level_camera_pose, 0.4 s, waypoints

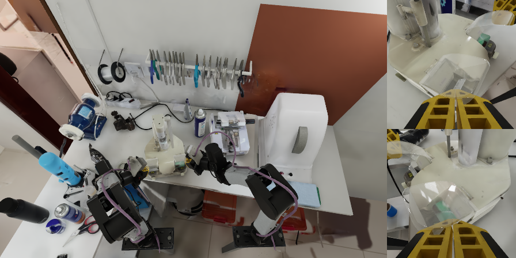R -25 906 406, -80 49 35, 41 0 91, 0. L -210 903 364, 64 49 59, 68 -1 -74, 0. Camera 1000, 0 84 54, 100 0 0
R494726351420549535541500591000 L448726341564549559568499426000

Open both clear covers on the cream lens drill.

R490717357420549535541501591000 L446717349565548560568499427000
